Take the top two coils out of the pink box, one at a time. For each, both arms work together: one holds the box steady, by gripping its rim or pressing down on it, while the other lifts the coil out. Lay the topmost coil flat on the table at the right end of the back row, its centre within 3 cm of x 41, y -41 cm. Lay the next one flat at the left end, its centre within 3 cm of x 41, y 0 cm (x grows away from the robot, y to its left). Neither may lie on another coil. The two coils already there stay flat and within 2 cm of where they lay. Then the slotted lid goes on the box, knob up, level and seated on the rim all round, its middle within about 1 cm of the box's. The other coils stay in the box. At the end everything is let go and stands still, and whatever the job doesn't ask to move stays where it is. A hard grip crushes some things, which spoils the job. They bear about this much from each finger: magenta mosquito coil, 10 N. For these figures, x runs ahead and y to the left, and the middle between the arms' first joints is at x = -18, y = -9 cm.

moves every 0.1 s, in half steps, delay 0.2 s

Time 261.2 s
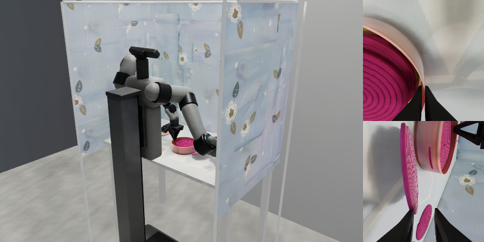C520 R541700676450542576476409534024e526652579 L489705712501600499424501565003e417604722

R499504496
R500500500
hold
hold
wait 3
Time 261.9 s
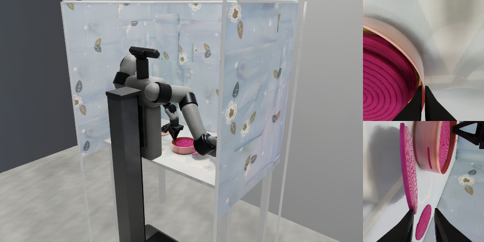C520 R541699676450541576476409534024e526652579 L489705712501600499424501565003e417604722

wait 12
R503508497497500497500
R505516496493500495500
R506526495487500490500
R508532494483500489500
R506534492481500487500
R505532493480500485500e503498500
R506528495479498484500
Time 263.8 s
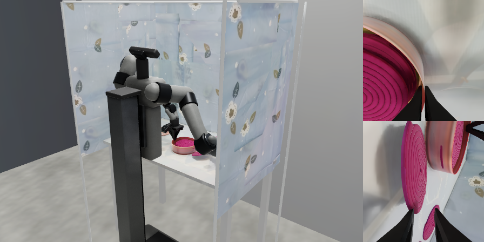C520 R542704675452550572471414541024e527652579 L489705712501600499424501565003e417604722

R516526494477498482500
R522516492480496483500
R532506489482496481500
R532502486479496478500
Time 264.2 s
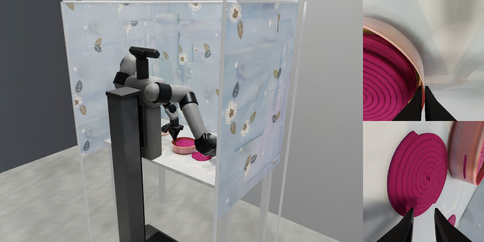C520 R540710674455564562464423552024e528651580 L489705712501600499424501565003e417604722

R524502488478494477500
R523504486474492472500
R526504484470490470500
R527502483466490466500
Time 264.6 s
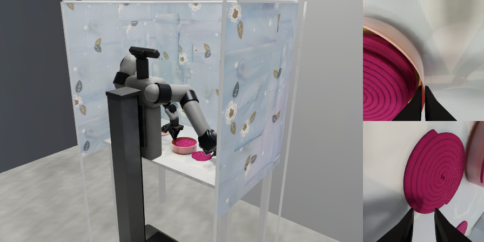C520 R542711672460577550452436561024e532647580 L489705712501600499424501565003e417604722

R531500484464490463500
R527500488462488461500
R528500493464488460500
R524498501472490463500
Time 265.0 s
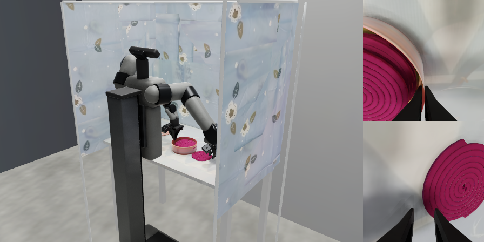C520 R543714668475593525436464568024e538641582 L489705712501600499424501565003e417604722

R521500506477494467500e505502527
R516500507485496476500e501508523
R512498508489498483500
R517496504494500490500
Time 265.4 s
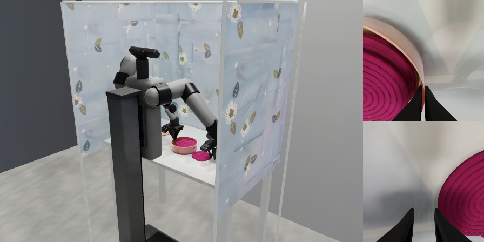C520 R545715667495600503426494567024e541638587 L489705712501600499424501565003e417604722

R517496504499504493500
R518498500
R517498499
R516498497
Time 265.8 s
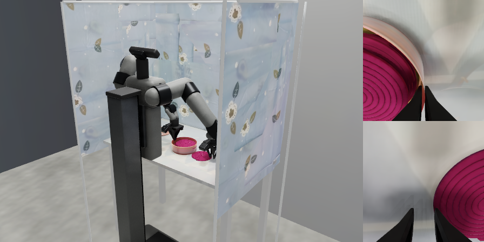C520 R545715668499600500424499565024e541639589 L489705712501600499424501565003e417604722

R516498497
R512500498
R510500497
R509500498
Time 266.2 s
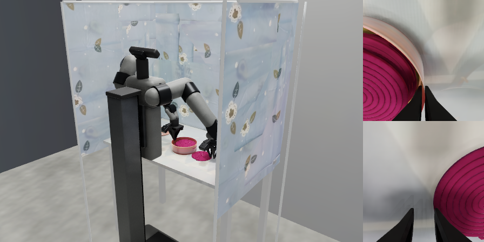C520 R545715668500600500425499566024e541639589 L489705712501600499424501565003e417604722

R504500499
hold
hold
R500506500
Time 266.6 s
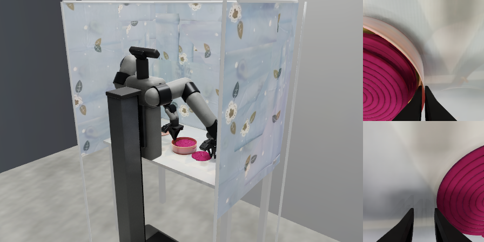C520 R546714668501600500425500567024e541639589 L489705712501600499424501565003e417604722

R500510500
R496512501
R494512502
R491506505
R493504504
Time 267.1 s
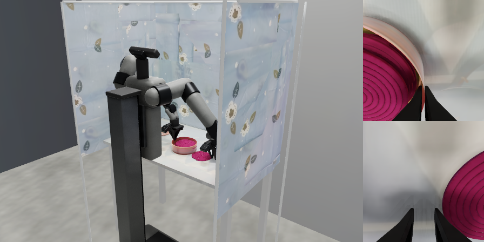C520 R547716667503600499426502567024e540640589 L489705712501600499424501565003e417604722

R493502504
R493500504
R494500505
R494500505
R495500504
hold
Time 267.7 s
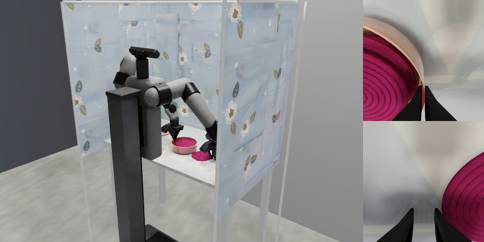C520 R546717668502600500426502567024e540640589 L489705712501600499424501565003e417604722

hold
R498500501
R494500505
R491500508
R491500508
R490500506
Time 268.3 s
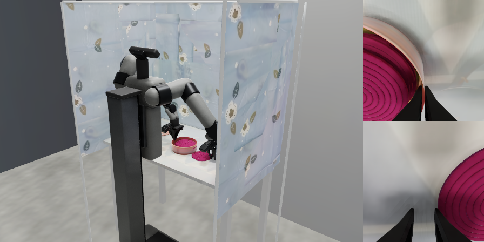C520 R546717668501600500426501567024e540641590 L489705712501600499424501565003e417604722

R490500503
R490502503
R490500503
R491500505
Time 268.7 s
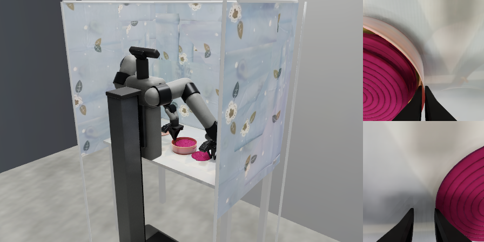C520 R546717669502600500426501567024e540641590 L489705712501600499424501565003e417604722

R491500505
R491500505
R493500504
R494500502
R494500502
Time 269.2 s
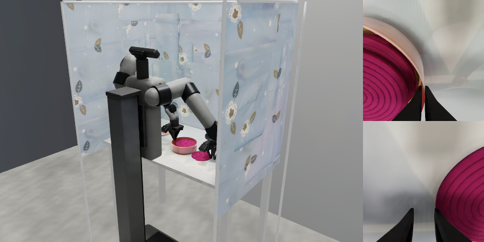C520 R546717669503600499426502567024e540641590 L489705712501600499424501565003e417604722

R500500500
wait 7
R500498500
R500496500
R500494500504500505500
R498492501508500509500
R496490501513502515500
R496490501517502520500
R493492498519502523500
R492494499519502523500
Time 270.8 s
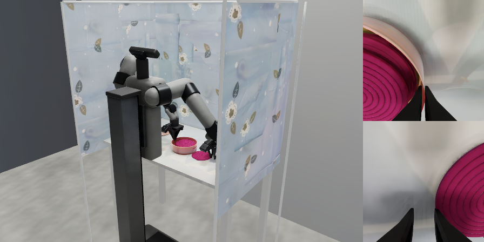C520 R546716669497600505427494568024e540640588 L489705712501600499424501565003e417604722

R492496496521504525500
R491496495523506525500
R488496495523506525500
R488496495521506525500
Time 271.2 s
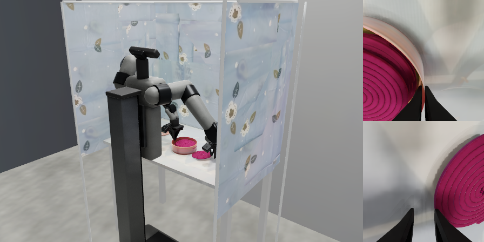C520 R546713670481595523432470567023e538642584 L489705712501600499424501565003e417604722

R489496496521506525500e474526488
R489496499522506523500e473530489
R487498500521506522500
R489496499518504519500
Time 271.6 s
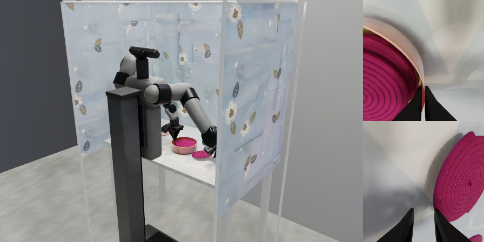C520 R545712670470588536440453564023e535645582 L489705712501600499424501565003e417604722

R490498501512502511500
R492500499505500506500
R492498499
R493498498
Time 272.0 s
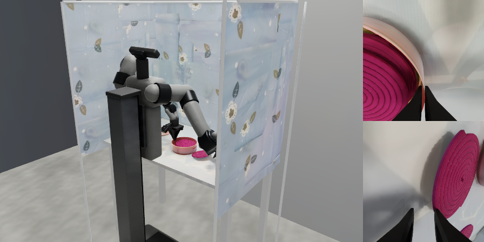C520 R545712670464581546446442561023e531649581 L489705712501600499424501565003e417604722

R500500500500500500500
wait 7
R497496500508502506500
R496492501513504513500
R488490502520504520500
R490490501522506520500
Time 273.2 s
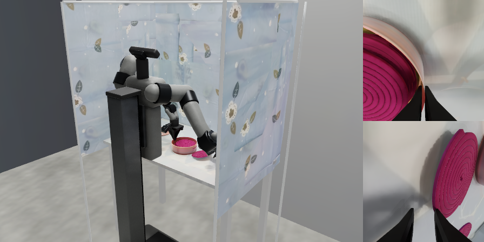C520 R545711671461577551449436558023e530650581 L489705712501600499424501565003e417604722

R499490498524508519500e490504488
R494488500524508519500e493500488
R493490501523508518500
R491494502523508518500
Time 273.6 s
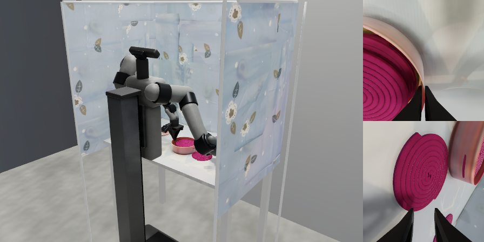C520 R541707673453561564461421547023e526653580 L489705712501600499424501565003e417604722

R492490506520508515500
R491486511517506511500
R491484511515504508500
R489486512512504505500
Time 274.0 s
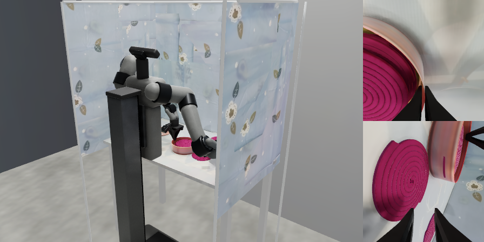C520 R538705674449544574474410536023e523655580 L489705712501600499424501565003e417604722

R488490510507502502500
R485490510505502503500
R491496508
R494502505
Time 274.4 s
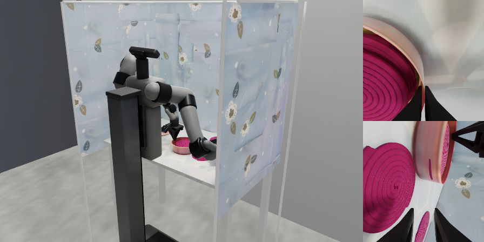C520 R535702677449536578478407529023e521657580 L489705712501600499424501565003e417604722

R501504502e490510506
R500506500e491508505
R499508498
R500510497
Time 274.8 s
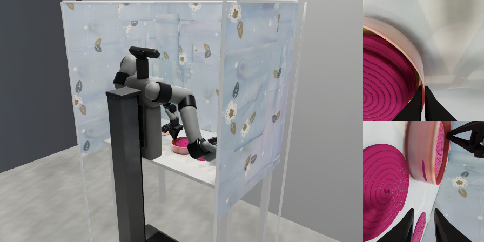C520 R533701679449533579480406527023e519658580 L489705712501600499424501565003e417604722

R500500500500500500500
R500500500
hold
R500504497
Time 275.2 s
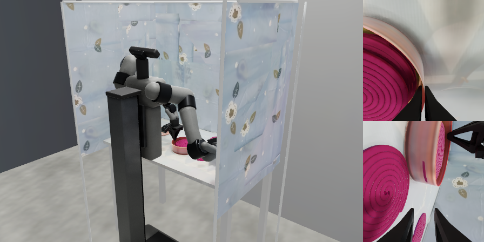C520 R533702679449534579480406527023e519659581 L489705712501600499424501565003e417604722

R503502497
R503502497
R503502497
hold
R499500493491498492516
R495500488483496486516
R490498479471494478509
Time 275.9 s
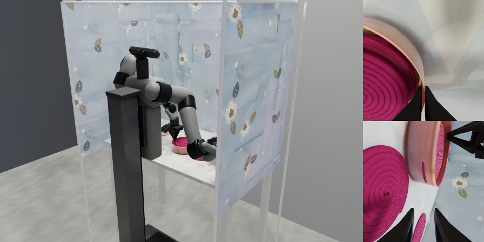C520 R533702679449535579479406528027e519659580 L489705712501600499424501565003e417604722

R490502469461494472500
R489502468457492471500
R489506468456492469500
R487506469457490468500
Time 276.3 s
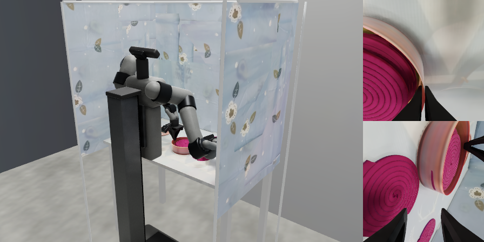C520 R530701676453557567464418545039e521654575 L489705712501600499424501565003e417604722

R480508470457488468500
R483512473459490467500
R486508480460490465500
R480516483463488466500
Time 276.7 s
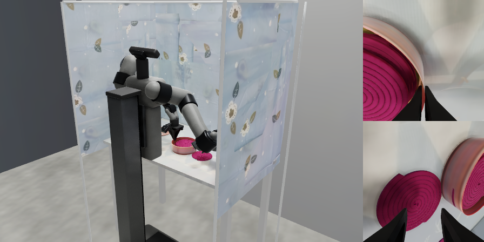C520 R527703670466583543446445563039e529645571 L489705712501600499424501565003e417604722

R478520487465486464500e507512530
R481522493468488464500e497526537
R476522502470490468500
R484520506479492475500
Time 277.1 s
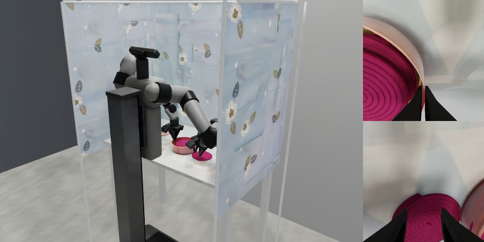C520 R521709665487599512429483568039e532644576 L489705712501600499424501565003e417604722

R494520508487494482500
R505522503493498488500e517490520
R500518503e523478515
R511512504
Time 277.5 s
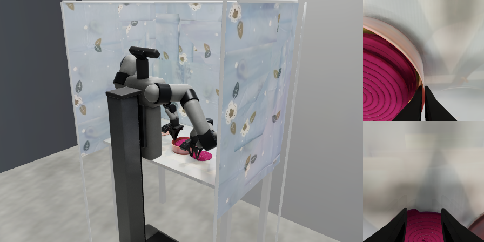C520 R517713665499600500425499566039e531648581 L489705712501600499424501565003e417604722

R518516500
R506510500
R503504500e508490504
Re510490502
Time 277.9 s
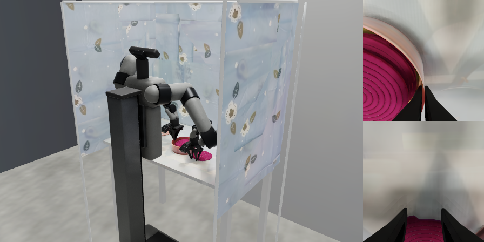C520 R518716665501600499425501566039e533646583 L489705712501600499424501565003e417604722

R504500502
R510502499
R508502501
hold
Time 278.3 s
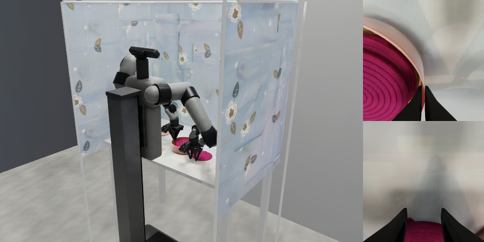C520 R517716666500600500424500565039e533645583 L489705712501600499424501565003e417604722

hold
hold
hold
hold
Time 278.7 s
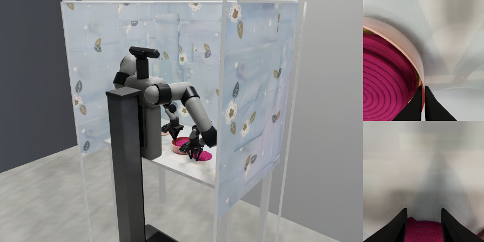C520 R518717666501600500425501566039e534645583 L489705712501600499424501565003e417604722

R505500503
R508502509
R513506518
R521506525e513494525
R529504531500506500500e516492531
R500500500500500500500
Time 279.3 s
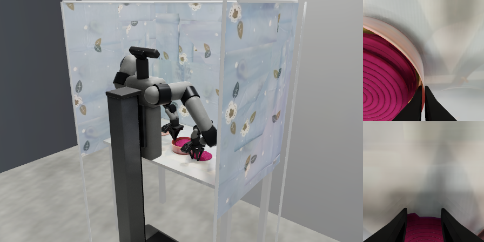C520 R520717667501600500424501565038e534645584 L489705712501600499424501565003e417604722

R500500500500500500500
R497506500
hold
R496500501
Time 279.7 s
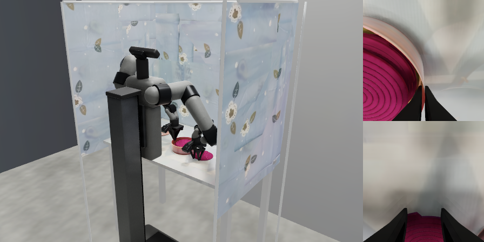C520 R522717667502600499424502565038e535644585 L489705712501600499424501565003e417604722

R496500501
R497498503503500503500
R496494501
R497494503
R493498498e506492500
R494498500e506492500
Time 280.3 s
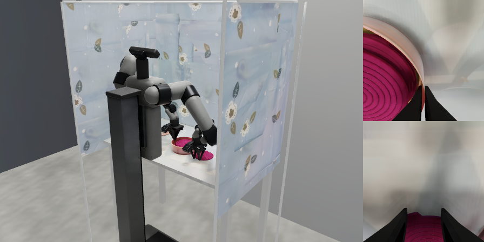C520 R522716667501600500425501566038e535644585 L489705712501600499424501565003e417604722

R494498500
R496498501
R494500500
R496500498
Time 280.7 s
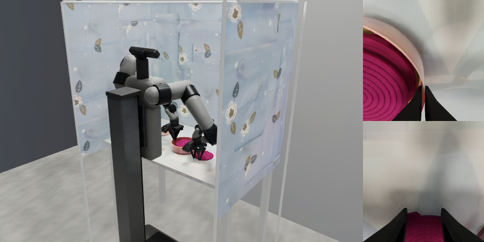C520 R522716667501600500425501566038e536643585 L489705712501600499424501565003e417604722

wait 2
R498500504
R501500507
R503500513
R504498515
R503498513e512488514
